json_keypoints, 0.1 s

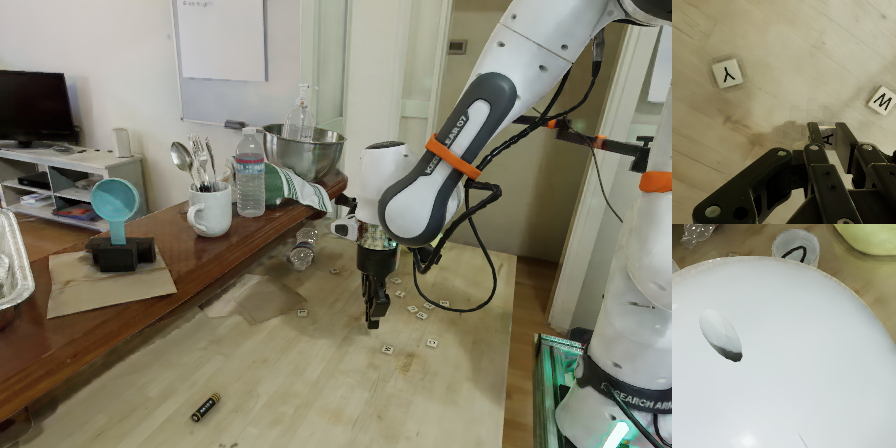R 407 -33 36, -2 2 -100, -52 85 2, 17. Camera 223 634 518, 35 -86 -38, -92 -39 5
{"arm": {"points": [408.8, -34.5, 155.5, 416.4, -48.6, 35.1, 396.9, -16.7, 35.9]}}

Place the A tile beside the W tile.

{"arm": {"points": [391.3, -33.0, 163.5, 398.8, -40.5, 43.6, 384.0, -27.0, 43.5]}}
